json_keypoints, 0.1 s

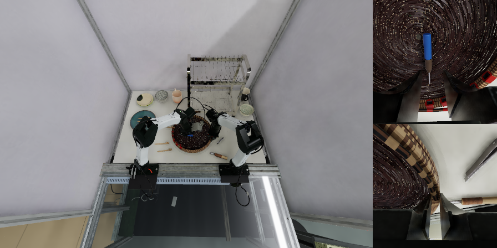R 218 -168 46, -1 0 -100, -44 -90 0, 14. L 259 20 59, -6 -31 -95, -100 8 4, 36. Camera -190 -4 979, 50 2 -87, 1 -100 -2
{"right": {"points": [219.5, -168.5, 166.3, 225.9, -152.8, 46.3, 211.1, -183.0, 46.3]}, "left": {"points": [266.0, 57.1, 172.8, 231.2, 21.7, 60.0, 287.1, 17.4, 58.0]}}

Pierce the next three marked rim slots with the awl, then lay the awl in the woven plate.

{"right": {"points": [216.9, -171.7, 164.2, 218.2, -166.3, 43.9, 209.3, -184.2, 44.7]}, "left": {"points": [271.1, 59.1, 151.9, 237.9, 21.9, 39.2, 293.9, 17.3, 38.2]}}
